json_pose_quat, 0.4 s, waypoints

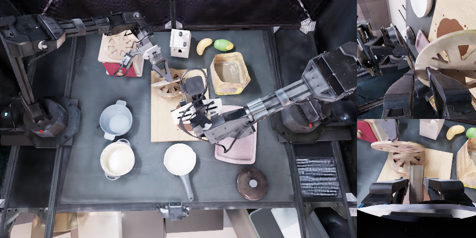R 20 -50 158, 71 20 -67, 27 -96 -1, 24. L 94 15 165, -78 -46 -42, 42 10 -90, 16. Camera -282 -15 874, 32 0 -95, -2 -100 -1
{"right": {"position": [0.020, -0.050, 0.158], "rotation": [0.058, -0.906, -0.122, -0.400], "gripper": 0.024}, "left": {"position": [0.094, 0.015, 0.165], "rotation": [0.238, -0.465, -0.702, 0.484], "gripper": 0.016}}

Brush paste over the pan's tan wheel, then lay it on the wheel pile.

{"right": {"position": [0.012, -0.051, 0.149], "rotation": [0.054, -0.907, -0.130, -0.397], "gripper": 0.000}, "left": {"position": [0.099, 0.020, 0.146], "rotation": [0.141, -0.558, -0.726, 0.377], "gripper": 0.000}}
